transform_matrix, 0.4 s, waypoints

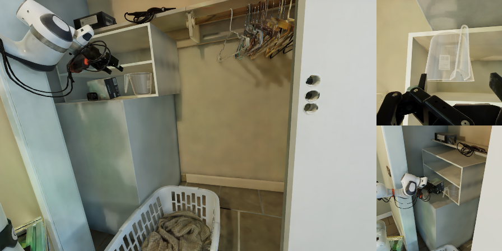R 484 296 140, 84 20 -51, -24 97 -2, 83. Camera 152 -517 19, 69 69 -22, 70 -71 -8
matrix: -0.488 -0.244 0.838 0.484 -0.144 0.970 0.198 0.296 -0.861 -0.024 -0.509 0.140; gripper: 0.083

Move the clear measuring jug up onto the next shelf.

matrix: -0.456 -0.275 0.847 0.482 -0.136 0.961 0.239 0.321 -0.880 -0.006 -0.475 0.152
